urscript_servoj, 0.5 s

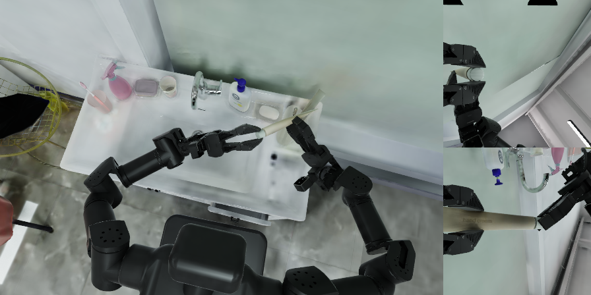R joints -34 -66 54 -88 30 -35 -41, 520 -185 264, 58 73 36, -13 -35 93, 36. L joints -39 38 -59 -96 25 -33 -12, 437 -76 300, 28 -89 36, -77 -43 -47, 26. Camera 149 -21 1158, 25 6 -97, 21 -98 0
servoj([-0.5888, -1.1454, 0.9358, -1.5276, 0.5232, -0.6190, -0.7132]) # right
rq_move(171) # right
servoj([-0.6793, 0.6676, -1.0237, -1.6833, 0.4342, -0.5838, -0.2133]) # left
rq_move(193) # left

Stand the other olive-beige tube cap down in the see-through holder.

rq_move(255) # right
servoj([-0.7199, 0.6547, -0.9881, -1.6245, 0.3740, -0.6170, -0.3149]) # left
rq_move(255) # left
